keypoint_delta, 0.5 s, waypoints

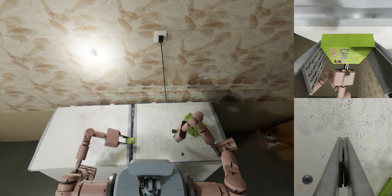R 227 1152 576, -22 96 15, 33 -8 94, 0. L -181 1182 554, 87 49 1, -1 1 100, 51. Camera 1244, -1 75 66, 100 1 0

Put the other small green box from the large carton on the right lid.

R613515530559506509570502503 L372477533464551487457553496
